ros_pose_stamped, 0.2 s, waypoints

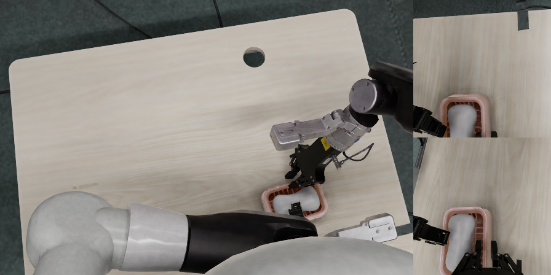R 302 -160 45, -33 52 -78, 94 15 -30, 15. L 211 -159 46, 28 -24 -93, -96 -14 -25, 16. Camera 147 42 1092, 25 -4 -97, -15 -99 0
right_pose: {position: {x: 0.3021, y: -0.1604, z: 0.0446}, orientation: {x: -0.648, y: -0.688, z: -0.079, w: 0.318}}
right_gripper: {position: 0.0150}
left_pose: {position: {x: 0.2106, y: -0.1592, z: 0.0460}, orientation: {x: -0.729, y: 0.657, z: -0.189, w: 0.004}}
left_gripper: {position: 0.0158}

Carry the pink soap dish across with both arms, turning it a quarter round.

right_pose: {position: {x: 0.3003, y: -0.1572, z: 0.0396}, orientation: {x: -0.647, y: -0.687, z: -0.080, w: 0.319}}
right_gripper: {position: 0.0146}
left_pose: {position: {x: 0.2123, y: -0.1614, z: 0.0404}, orientation: {x: -0.729, y: 0.658, z: -0.189, w: 0.004}}
left_gripper: {position: 0.0146}
